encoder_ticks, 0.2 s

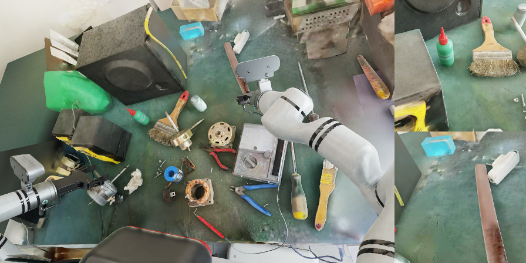R joints 59 96 -128 -66 -122 -40 214, 525 -5 51, 52 45 -72, 36 -89 -30, 20. L joints 10 -88 30 112 100 115 -146, 235 419 147, 53 -21 -82, -37 -93 0, 64. Camera 145 -199 731, 32 43 -84, 15 -90 -40
2720,3141,590,1302,661,1590,4485,20,2167,1046,2391,3319,3187,3358,386,64

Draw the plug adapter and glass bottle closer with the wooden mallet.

2697,3103,594,1309,746,1602,4383,0,2167,1046,2391,3319,3187,3358,386,64
